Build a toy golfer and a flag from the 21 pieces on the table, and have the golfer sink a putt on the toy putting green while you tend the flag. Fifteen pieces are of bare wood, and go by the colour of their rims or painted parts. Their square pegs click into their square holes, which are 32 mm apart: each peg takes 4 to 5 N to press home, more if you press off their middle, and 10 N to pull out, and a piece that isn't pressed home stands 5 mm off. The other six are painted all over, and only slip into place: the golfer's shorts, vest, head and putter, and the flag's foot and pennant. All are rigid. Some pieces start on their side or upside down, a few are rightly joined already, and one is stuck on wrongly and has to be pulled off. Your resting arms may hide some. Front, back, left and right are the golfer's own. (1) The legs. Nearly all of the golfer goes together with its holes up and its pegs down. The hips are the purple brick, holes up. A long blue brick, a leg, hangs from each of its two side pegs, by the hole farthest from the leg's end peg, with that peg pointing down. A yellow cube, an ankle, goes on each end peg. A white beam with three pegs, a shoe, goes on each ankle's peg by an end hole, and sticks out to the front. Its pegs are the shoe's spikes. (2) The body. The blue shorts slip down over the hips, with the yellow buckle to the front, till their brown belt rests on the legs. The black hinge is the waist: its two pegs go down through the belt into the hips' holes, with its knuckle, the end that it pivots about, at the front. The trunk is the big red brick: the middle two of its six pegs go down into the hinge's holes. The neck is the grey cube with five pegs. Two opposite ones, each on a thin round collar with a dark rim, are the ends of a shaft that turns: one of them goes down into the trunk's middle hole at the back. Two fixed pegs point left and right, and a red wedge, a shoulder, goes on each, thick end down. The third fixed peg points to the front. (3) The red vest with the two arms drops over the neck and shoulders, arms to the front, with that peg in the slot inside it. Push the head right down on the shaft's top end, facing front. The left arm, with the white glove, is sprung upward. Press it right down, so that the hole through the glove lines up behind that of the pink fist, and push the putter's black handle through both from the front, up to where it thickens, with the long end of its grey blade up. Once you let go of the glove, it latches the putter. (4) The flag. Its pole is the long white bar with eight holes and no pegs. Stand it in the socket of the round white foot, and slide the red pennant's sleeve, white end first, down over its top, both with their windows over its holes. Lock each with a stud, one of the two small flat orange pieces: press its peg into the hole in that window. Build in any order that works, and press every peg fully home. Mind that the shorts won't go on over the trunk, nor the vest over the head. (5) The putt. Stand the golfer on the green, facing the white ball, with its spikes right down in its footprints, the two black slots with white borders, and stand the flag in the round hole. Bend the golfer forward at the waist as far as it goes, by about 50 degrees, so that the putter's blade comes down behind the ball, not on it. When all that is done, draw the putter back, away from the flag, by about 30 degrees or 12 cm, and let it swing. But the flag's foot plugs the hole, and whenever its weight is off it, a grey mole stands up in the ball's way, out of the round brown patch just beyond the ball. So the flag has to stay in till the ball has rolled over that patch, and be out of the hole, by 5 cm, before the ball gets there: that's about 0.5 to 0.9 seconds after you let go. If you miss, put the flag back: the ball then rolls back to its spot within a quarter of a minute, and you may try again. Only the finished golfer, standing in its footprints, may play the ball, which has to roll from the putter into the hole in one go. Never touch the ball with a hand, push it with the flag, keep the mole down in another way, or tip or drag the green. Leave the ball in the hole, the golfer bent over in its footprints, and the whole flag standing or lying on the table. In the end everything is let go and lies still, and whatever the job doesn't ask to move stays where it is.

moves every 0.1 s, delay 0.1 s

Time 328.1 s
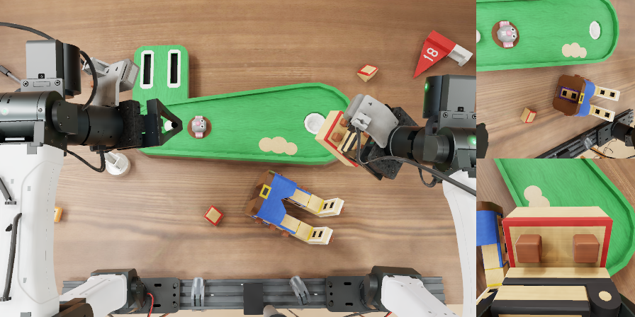C573 R550673315450579536549491587063 L467657312557578524582442495099

R455479501514483523490 L509494507486491486500
R455478500515483523490 L509494507486491486500
R455477498514483523490 L509493507487490486500
R456478496513483523490 L509492507487490486500
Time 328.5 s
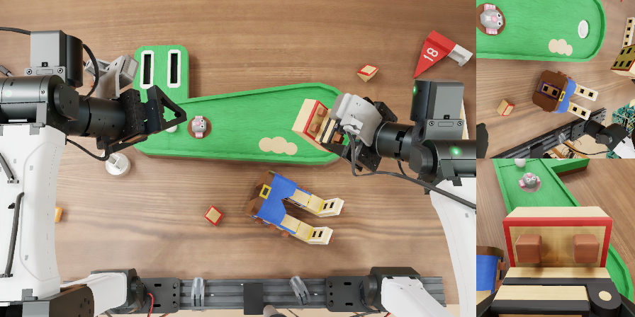C573 R538670319432561541539482590063 L470657314564575518574434510099

R458481497510483522490 L508492507486490486500
R460485496508484521490 L508492508485491486500
R462487495507484520490 L508493508485491486500
R464491494504484519490 L507492509486491486500
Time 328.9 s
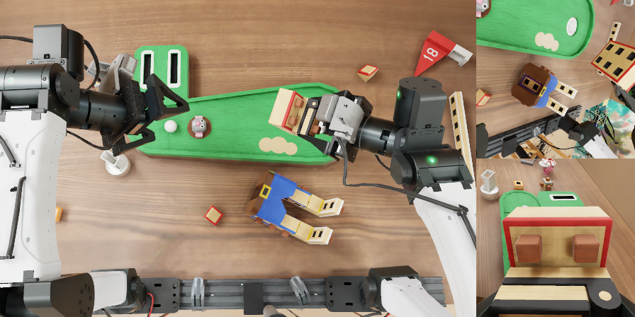C573 R527665322417538541531469590063 L472656315571569514565429526099

R467493494502485517490 L507492509486491486500
R470492494502485516490 L507491509485491486500
R472492494502486514490 L507491509485491486500
R474493493502487513490 L506491510485491487500
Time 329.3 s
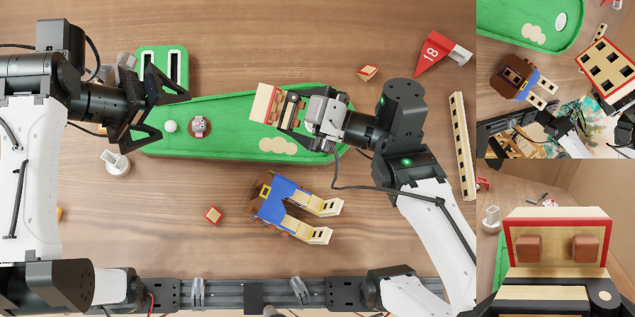C573 R517661324408519535526462589063 L474655317577563510554427541099

R475495494501487512490 L505491510484491487500
R476497495501488511490 L505491511484491487500
R477499497500488510490 L505492511484491487500
R477500497500489509490 L505491511484491487500
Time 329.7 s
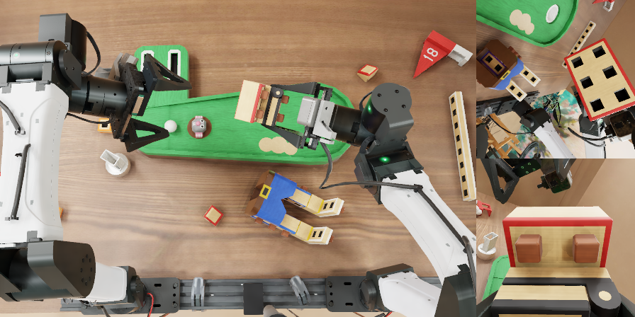C573 R510657325404503526522454586063 L476654319582556507543429556099

R477495500502489510490 L504491511484491487500
R477490502504489510490 L503491512484492487500
R477494503502489509490 L503492512484492487500
R476494504502490509490 L504492513484492487500
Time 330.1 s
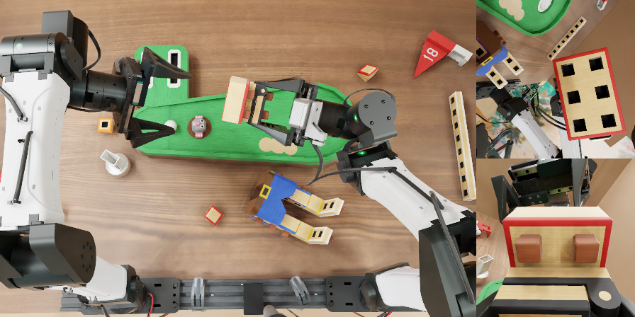C573 R503656324402489516519447583063 L477652322587549505532435569099

R483494503501493506490 L507496512485493488500
R490496503497496503490 L511499510485494489500
R496495503498498501490 L514499508488495491500
R497494503 L515500506490496493500
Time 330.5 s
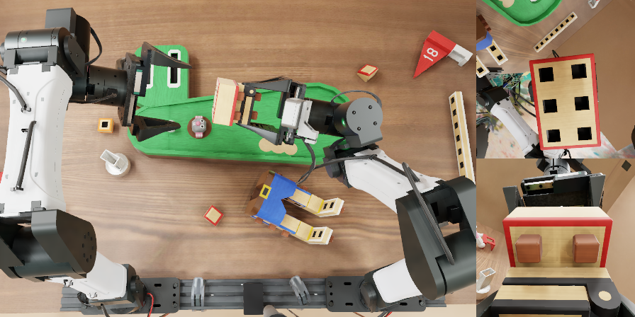C573 R500656324402485511518449584063 L478652324590543506524440576099

R497495503 L514501501491497494500
R497495502 L512501498492498495500
R497495503 L511500497493498496500
R497495502 L511498496495499496500
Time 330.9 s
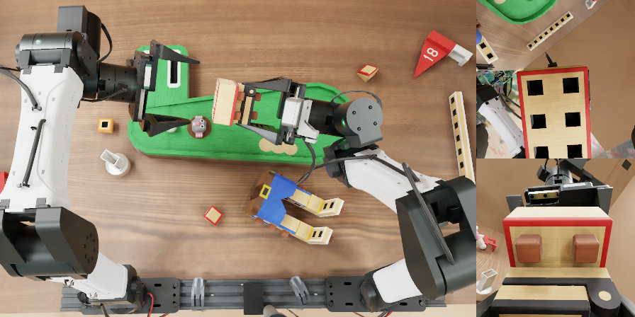C573 R500656324402485511517450585063 L482654327591541506520444580099

R497495502 L511497495496499496500
R497496502 L511498495497499497500
R497496502 L509497495496500497500
R497496502 L507496494496500497500
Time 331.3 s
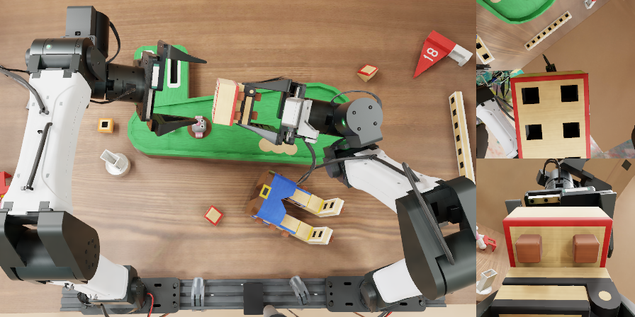C573 R500656324402484511517449584063 L485654327591540506519444581099

R497496502 L504496495497500497500
R497496502 L503496496498500497500
R497496502 L503496496498500497500
R497496503 L503497496
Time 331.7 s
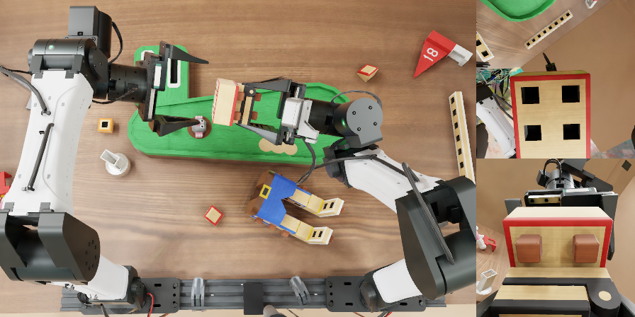C573 R499656324402484510517449584063 L485654327592540506518446582099

R498497502 L503497496
R499498501 L503497495
L503496495
L503496496
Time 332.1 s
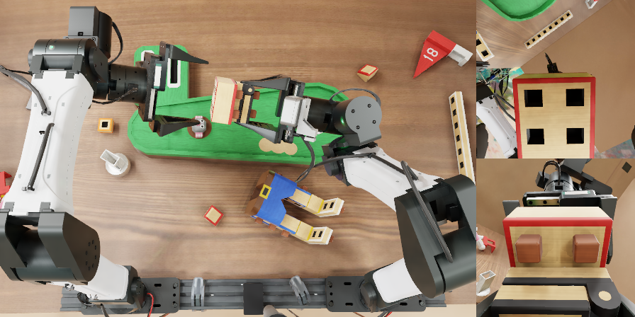C573 R499655325402484510517448584063 L485654327592540506518446582099

L503496496
L503496496
L503495496
L503496496
L503496496
L503496496
L503496496
L503496496
L503496496
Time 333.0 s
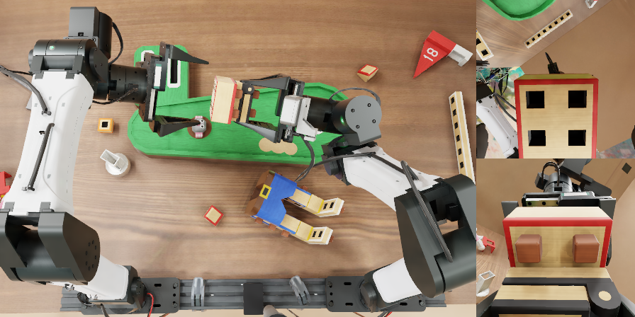C573 R499655325402484510517448584063 L485654327592539506518446583099

L502496497
L501498498
hold
hold
